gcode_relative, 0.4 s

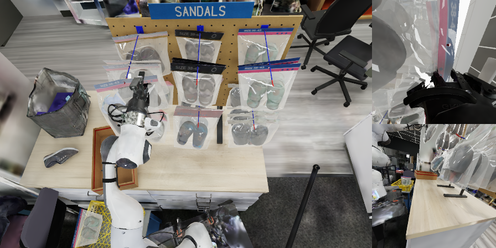R 621 -10 807, 90 -43 8, -3 13 99, 40. Camera 10 -1 1447, 48 -12 -87, -35 -94 -6

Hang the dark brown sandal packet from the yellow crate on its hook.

G91 G1 X9.4 Y-3.3 Z-3.3 A0.0 B0.0 C0.0 S0.2
